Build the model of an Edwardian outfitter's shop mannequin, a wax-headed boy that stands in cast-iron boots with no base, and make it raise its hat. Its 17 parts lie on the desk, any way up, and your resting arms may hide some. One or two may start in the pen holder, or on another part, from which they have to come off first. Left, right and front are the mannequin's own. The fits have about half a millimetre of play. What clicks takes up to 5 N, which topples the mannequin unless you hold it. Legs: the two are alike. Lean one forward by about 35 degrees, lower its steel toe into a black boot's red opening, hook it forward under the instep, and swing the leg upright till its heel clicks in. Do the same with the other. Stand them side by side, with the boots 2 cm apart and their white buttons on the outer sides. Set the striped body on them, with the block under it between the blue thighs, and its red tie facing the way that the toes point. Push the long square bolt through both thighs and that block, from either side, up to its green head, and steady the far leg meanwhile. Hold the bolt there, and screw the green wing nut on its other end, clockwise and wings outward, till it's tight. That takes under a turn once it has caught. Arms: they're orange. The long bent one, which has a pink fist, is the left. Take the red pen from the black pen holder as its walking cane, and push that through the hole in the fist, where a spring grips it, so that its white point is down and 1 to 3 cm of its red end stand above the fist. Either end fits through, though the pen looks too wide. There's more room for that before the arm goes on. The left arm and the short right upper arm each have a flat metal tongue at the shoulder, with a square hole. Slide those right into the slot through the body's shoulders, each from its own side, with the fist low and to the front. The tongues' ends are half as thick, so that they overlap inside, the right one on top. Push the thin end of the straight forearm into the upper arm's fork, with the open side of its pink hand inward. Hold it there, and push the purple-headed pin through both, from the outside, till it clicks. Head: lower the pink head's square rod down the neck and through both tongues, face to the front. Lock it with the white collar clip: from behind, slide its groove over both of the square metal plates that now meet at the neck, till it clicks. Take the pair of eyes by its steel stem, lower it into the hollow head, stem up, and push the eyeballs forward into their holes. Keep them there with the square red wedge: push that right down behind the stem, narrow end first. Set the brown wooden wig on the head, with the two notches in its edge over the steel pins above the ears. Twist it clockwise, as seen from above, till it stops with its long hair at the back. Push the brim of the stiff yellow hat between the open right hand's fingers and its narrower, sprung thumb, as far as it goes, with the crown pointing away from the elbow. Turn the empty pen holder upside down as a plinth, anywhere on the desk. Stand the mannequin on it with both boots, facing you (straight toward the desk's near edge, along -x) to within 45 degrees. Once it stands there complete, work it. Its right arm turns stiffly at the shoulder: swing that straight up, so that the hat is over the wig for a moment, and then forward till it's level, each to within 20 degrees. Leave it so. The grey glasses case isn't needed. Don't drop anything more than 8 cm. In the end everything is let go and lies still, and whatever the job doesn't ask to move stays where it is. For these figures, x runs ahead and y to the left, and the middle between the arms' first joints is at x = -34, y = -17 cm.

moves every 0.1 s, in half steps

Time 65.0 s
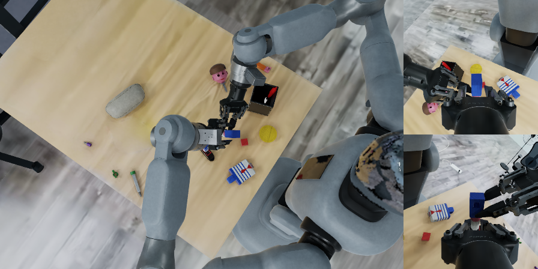C578 R518780311477567430411456487022e619725396 L525770310553581524500528404043e475715204

L461472482499494498500
L450474473499488496500e509470453
L461510474500474492500e516484435
L480548481499464490500
